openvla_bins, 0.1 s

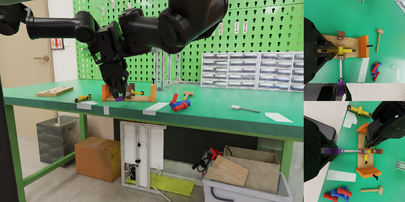R -116 -21 754, 10 83 55, 99 -3 -12, 22. L -129 -48 903, 47 88 13, -13 21 -97, 14. Camera 172, 0 -98 -19

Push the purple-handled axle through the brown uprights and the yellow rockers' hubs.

128 127 131 128 128 128 0 128 128 128 128 128 128 0
